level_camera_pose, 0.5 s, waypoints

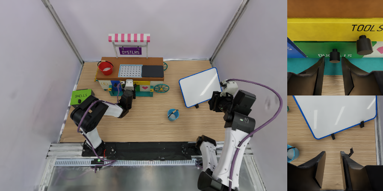R 361 629 326, 0 57 82, 100 -1 0, 31. L -113 794 516, 3 26 96, 100 1 -3, 30. Camera 863, -2 86 51, 100 2 0
R590657332500557582600499500031 L472699379503526596600501497030

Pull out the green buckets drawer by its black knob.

L472698380503526597600500497004
